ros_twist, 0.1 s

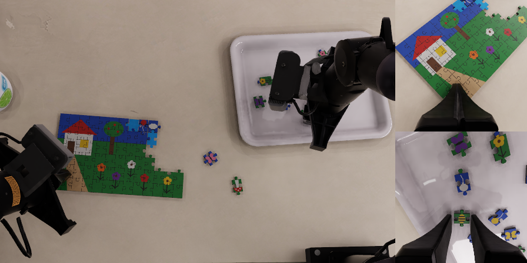R 274 -258 16, 0 0 -100, 98 -22 0, 24. L 149 137 15, 33 -41 -85, -74 -67 3, 0. Camera -6 4 836, 28 -9 -96, 2 -100 9

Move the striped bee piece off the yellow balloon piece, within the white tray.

right_twist: {linear: {x: -0.001, y: 0.007, z: 0.058}, angular: {x: 0.00, y: 0.00, z: 0.00}}
right_gripper: {position: 0.023}
left_twist: {linear: {x: 0.004, y: 0.003, z: 0.000}, angular: {x: 0.00, y: 0.00, z: 0.02}}
left_gripper: {position: 0.000}
